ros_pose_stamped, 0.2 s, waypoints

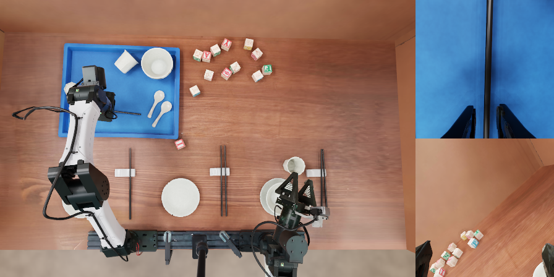R 234 -309 201, 94 -33 1, -25 -73 -63, 91. L 470 348 31, 3 21 -98, 100 -8 2, 17. Camera 296 -4 940, 8 -3 -100, 2 -100 3
right_pose: {position: {x: 0.2343, y: -0.3091, z: 0.2009}, orientation: {x: -0.614, y: 0.345, z: -0.699, w: 0.124}}
right_gripper: {position: 0.0910}
left_pose: {position: {x: 0.4699, y: 0.3479, z: 0.0312}, orientation: {x: -0.729, y: -0.676, z: -0.083, w: 0.066}}
left_gripper: {position: 0.0171}

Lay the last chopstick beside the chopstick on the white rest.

right_pose: {position: {x: 0.2343, y: -0.3092, z: 0.2009}, orientation: {x: -0.613, y: 0.345, z: -0.700, w: 0.124}}
left_pose: {position: {x: 0.4666, y: 0.3460, z: 0.0176}, orientation: {x: -0.734, y: -0.672, z: -0.072, w: 0.073}}
left_gripper: {position: 0.0179}
